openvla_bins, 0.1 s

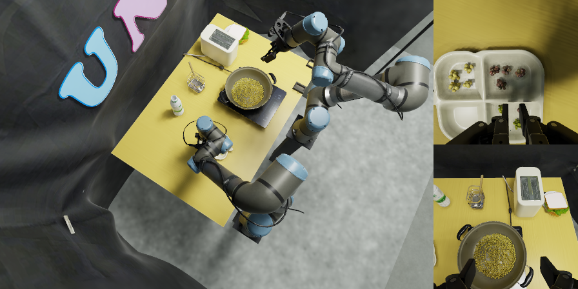R 232 -427 1180, -41 -1 91, 53 -82 22, 87. L -52 -18 1444, 0 26 97, -98 -20 5, 18. Camera 1440, 1 -26 -97

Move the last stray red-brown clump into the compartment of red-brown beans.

128 128 128 128 128 128 254 127 124 129 128 128 128 53
